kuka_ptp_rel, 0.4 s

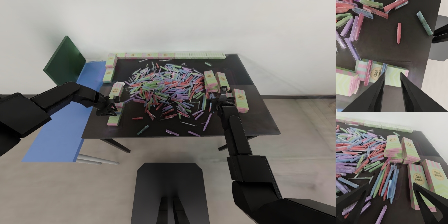R joints -5 8 0 -86 0 -1 35, 600 -271 103, 82 -10 -56, -2 -99 14, 99. L joints 42 -49 -60 64 24 -61 -24, 525 333 79, 5 -32 -94, -99 -17 1, 33. Torso joints 20. Base. Camera 217 25 626, 50 0 -87, 0 -100 0

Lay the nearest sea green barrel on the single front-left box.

L: PTP_REL {A1 -8.94, A2 -3.18, A3 3.42, A4 13.68, A5 14.23, A6 14.34, A7 -15.23}
L: GRIP(34.3)
